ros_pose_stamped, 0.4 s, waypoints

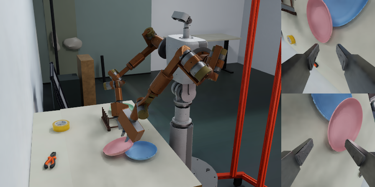R 408 74 98, 7 56 -83, 67 59 45, 58. L 470 327 172, 16 -47 -87, -26 83 -50, 29. Camera 854 1612 906, -32 -88 -34, -94 35 0
right_pose: {position: {x: 0.4080, y: 0.0740, z: 0.0976}, orientation: {x: -0.354, y: -0.888, z: -0.284, w: 0.075}}
right_gripper: {position: 0.0576}
left_pose: {position: {x: 0.4702, y: 0.3269, z: 0.1719}, orientation: {x: -0.147, y: 0.955, z: -0.253, w: 0.042}}
left_gripper: {position: 0.0294}

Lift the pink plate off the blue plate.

right_pose: {position: {x: 0.4073, y: 0.1109, z: 0.0461}, orientation: {x: -0.353, y: -0.890, z: -0.282, w: 0.068}}
right_gripper: {position: 0.0269}
left_pose: {position: {x: 0.4702, y: 0.3270, z: 0.1719}, orientation: {x: -0.147, y: 0.955, z: -0.253, w: 0.042}}
left_gripper: {position: 0.0300}
